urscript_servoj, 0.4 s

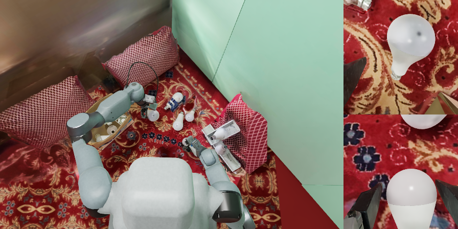R joints -81 68 12 91 -4 -25 -23, 328 -122 29, 44 39 -81, 66 -75 0, 65. L joints 5 -61 57 -63 0 16 60, 501 120 116, -4 -20 -98, -97 23 0, 101. Camera 53 -20 1524, 29 0 -96, 4 -100 1
servoj([-1.4218, 1.1917, 0.2074, 1.5798, -0.0782, -0.4352, -0.3993]) # right
rq_move(91) # right
servoj([0.0918, -1.0601, 0.9879, -1.0937, 0.0048, 0.2861, 1.0495]) # left
rq_move(0) # left

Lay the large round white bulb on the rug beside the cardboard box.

servoj([-1.4784, 1.1510, 0.2359, 1.6718, -0.0679, -0.4648, -0.4120]) # right
rq_move(89) # right
servoj([0.1148, -1.0902, 0.9931, -1.0529, 0.0091, 0.2747, 1.0238]) # left
